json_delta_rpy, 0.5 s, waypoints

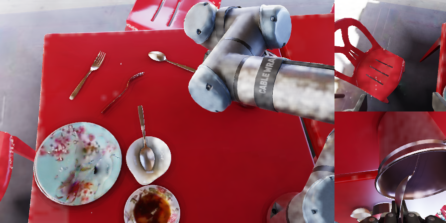R 354 -458 163, -14 -70 -70, 95 -29 10, 9. L 373 439 430, 47 -1 -88, 0 -100 1, 88. Camera 1 -5 875, 42 -19 -89, -35 -93 4

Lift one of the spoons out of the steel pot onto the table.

{"right": {"position": {"x": -21.2, "y": 6.1, "z": 190.2}, "rotation": {"roll": 0.0, "pitch": -0.3, "yaw": 0.0}, "grip": 0.00}}
